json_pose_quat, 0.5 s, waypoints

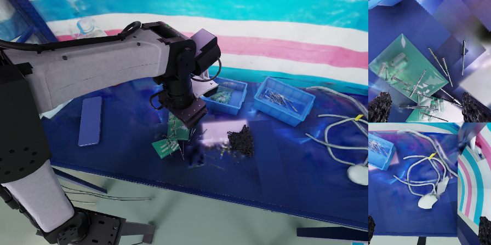R 276 -353 310, 45 2 -90, -1 -100 -2, 94. L 312 105 72, 1 0 -100, -58 -82 0, 66. Camera 56 4 566, 43 18 -89, 21 -97 -10
{"right": {"position": [0.276, -0.353, 0.310], "rotation": [0.010, -0.973, 0.006, -0.229], "gripper": 0.094}, "left": {"position": [0.312, 0.105, 0.072], "rotation": [0.000, -0.953, 0.302, -0.006], "gripper": 0.066}}

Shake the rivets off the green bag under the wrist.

{"left": {"position": [0.258, 0.141, 0.061], "rotation": [0.000, -0.917, 0.399, -0.022]}}
